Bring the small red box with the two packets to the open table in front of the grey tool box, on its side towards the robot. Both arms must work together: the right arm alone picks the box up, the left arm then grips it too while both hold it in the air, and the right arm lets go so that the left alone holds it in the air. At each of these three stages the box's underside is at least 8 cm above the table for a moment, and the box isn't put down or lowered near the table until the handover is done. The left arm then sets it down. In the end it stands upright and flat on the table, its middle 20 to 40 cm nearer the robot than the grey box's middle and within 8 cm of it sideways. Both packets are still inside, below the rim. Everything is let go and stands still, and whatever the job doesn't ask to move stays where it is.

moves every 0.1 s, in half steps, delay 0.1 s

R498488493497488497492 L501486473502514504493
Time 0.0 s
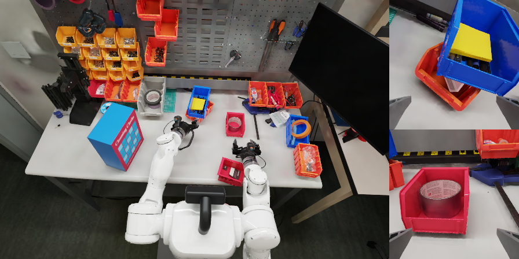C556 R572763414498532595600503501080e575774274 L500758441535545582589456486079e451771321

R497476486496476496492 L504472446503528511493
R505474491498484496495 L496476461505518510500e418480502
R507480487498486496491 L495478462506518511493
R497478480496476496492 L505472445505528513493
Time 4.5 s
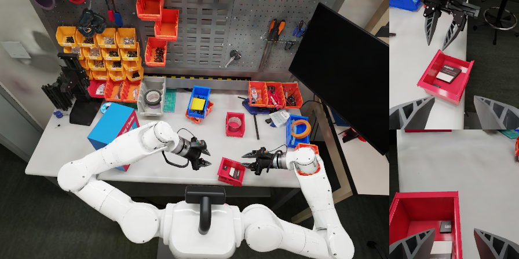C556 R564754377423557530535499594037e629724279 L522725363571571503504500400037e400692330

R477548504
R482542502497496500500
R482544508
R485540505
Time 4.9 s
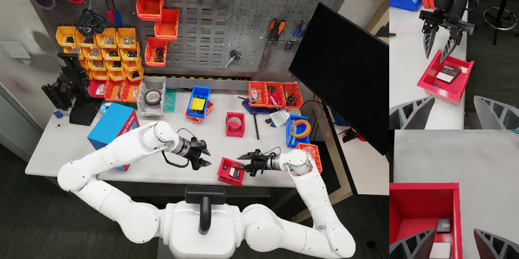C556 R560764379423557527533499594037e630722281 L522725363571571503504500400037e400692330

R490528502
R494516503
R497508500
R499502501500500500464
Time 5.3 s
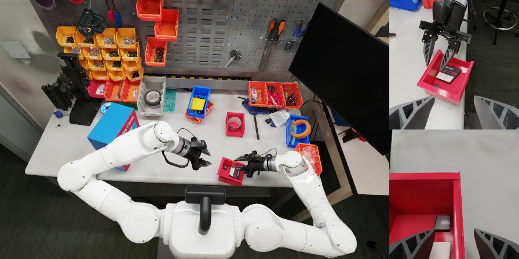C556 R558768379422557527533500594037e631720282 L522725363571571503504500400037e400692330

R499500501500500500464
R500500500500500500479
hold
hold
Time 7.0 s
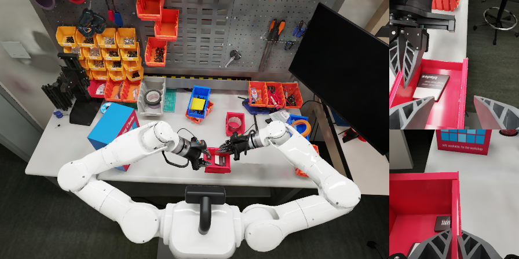C556 R532741384418557502504502600003e625684312 L522725363571571503504500400037e400692330

R472494507500492500499
R476494505500494500499
R480496503500496500499
R483496503500496500499
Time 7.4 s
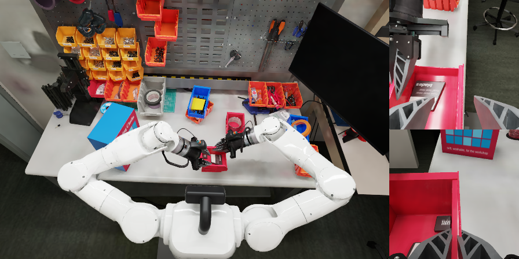C556 R527740385418558499499502600003e622681317 L522725363571571503504500400037e400692330

R485496505499496501499
R486496503
R486496503500496500499
R489496503
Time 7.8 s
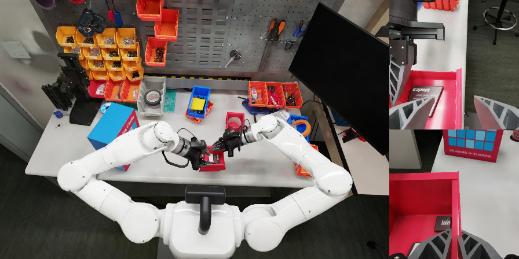C556 R525740386418558496497502600003e620680320 L522725363571571503504500400037e400692330

R493498502
hold
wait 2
L508524500
L517544499
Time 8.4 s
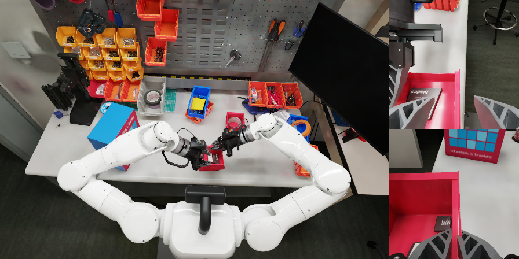C556 R524739386418558496496502600003e620679321 L523726364571570504505501400037e401693330

L518550492
L510530493
L508524494e500486497
L508526497e501482496
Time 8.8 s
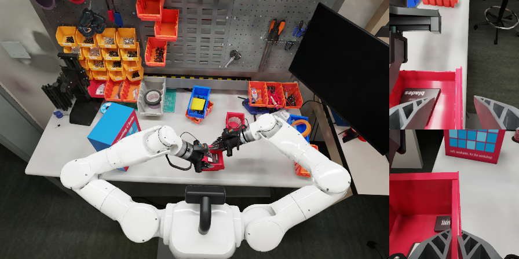C556 R524739386418558496496502600003e620679321 L526733364571570503505500400037e401694332

L506526497
L507520496
L507516496
L507516496
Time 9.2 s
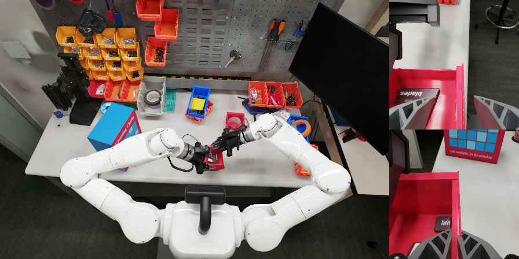C556 R524739386418558496496502600003e620679321 L527737364571571503505500400037e402692332

L506516497e501490499
L504518496e500486497
L503512497
L501506496500500500463
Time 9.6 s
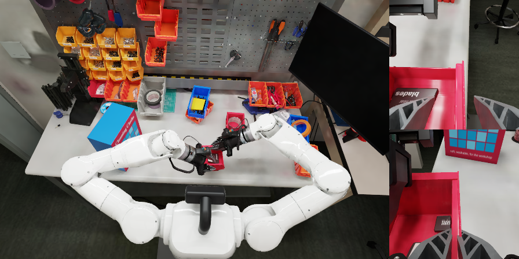C556 R524739386418558496496502600003e620679321 L528740364571571503505500400037e402691332

L501502496500500500463
L500502497500502500478
hold
hold
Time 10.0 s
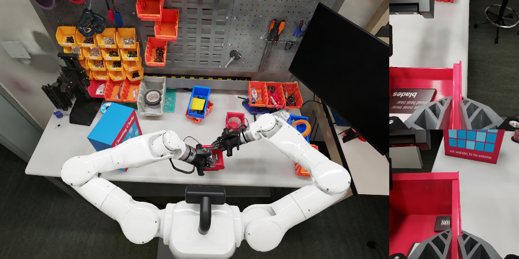C556 R524739386418558496496502600003e620679321 L529740363571570503504500400003e402691332

hold
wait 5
R500500500500498500527
R500500500500498500527
R501500501500502500518
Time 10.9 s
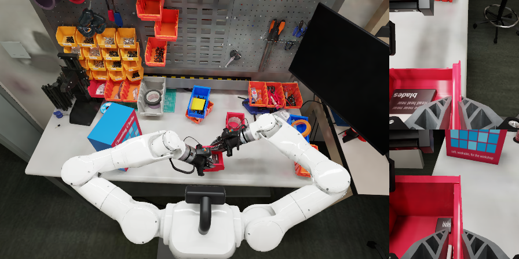C556 R524739385418557495495502600026e619679321 L529740363571571502504500400002e402691332

R503502503
R503502503
R502502504
R502502504
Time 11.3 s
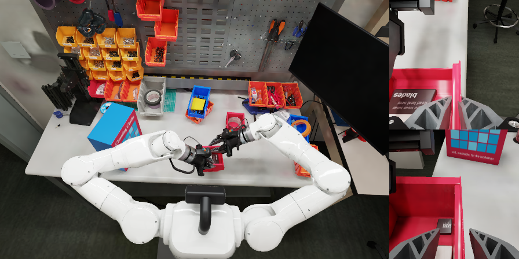C556 R523739385418557495495502600028e620679321 L529740363571571503504500400002e402691332

R516484504500502500508
R528466505500500500508
R541450511 L490498505500496500498
R546444513 L482500510500492500498
R536456512 L483500509500494500498
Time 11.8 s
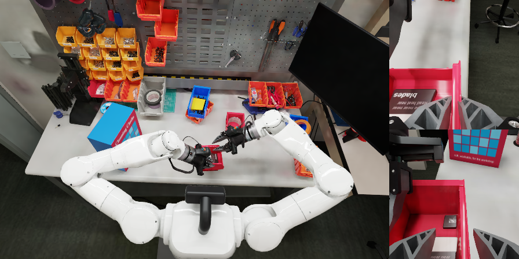C556 R530730385418557494494503600035e621678318 L527740365571571505507500400002e401691331

R536456512 L474500514500490500498e485496472
R541448509 L458502521500486500498e478500460
R533460512 L468500517500488500498
R516484509 L462500522500482500498
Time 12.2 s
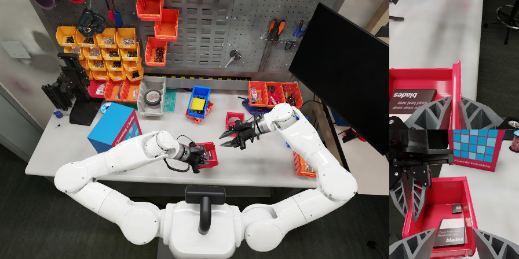C556 R536721386418557494494502600035e621677316 L521740369570571511515501401002e398692325

R506500505 L447502530500474500498
R504502504 L455502524500478500498
R504502504 L455502524499478499498
R504502504 L447504533499472499498
